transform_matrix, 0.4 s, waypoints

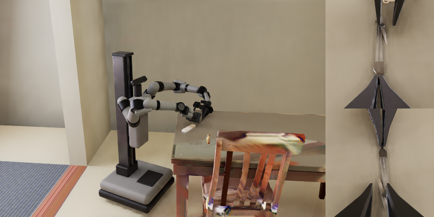R 499 59 768, 8 79 -61, 100 -8 2, 18. L 510 150 756, 0 -71 -71, -100 0 0, 3. Base. Camera 1168 -1773 1565, -43 83 -34, 89 46 0
right matrix: 0.036 0.996 0.077 0.499 0.614 -0.083 0.785 0.059 0.789 0.019 -0.615 0.768; gripper: 0.018
left matrix: 0.000 -1.000 -0.003 0.510 -0.705 0.002 -0.709 0.150 0.709 0.002 -0.705 0.756; gripper: 0.003
base: 0.000 0.000 0.000

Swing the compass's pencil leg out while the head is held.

right matrix: 0.042 0.996 0.073 0.499 0.608 -0.084 0.789 0.059 0.793 0.012 -0.610 0.760; gripper: 0.017
left gripper: 0.000
